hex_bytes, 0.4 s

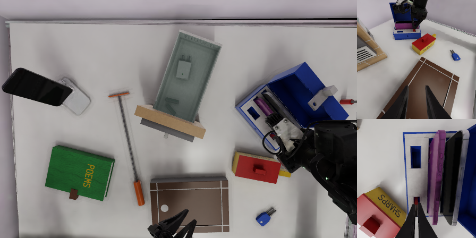R 269 528 -100, -16 97 19, 76 0 65, 6. L 14 463 -299, 67 58 46, 58 -2 -81, 32. Camera 599, -2 100 -8, 100 2 0

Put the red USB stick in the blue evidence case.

8078027F77F97F77FFC4B7DECB1A7289C8BE7D6833
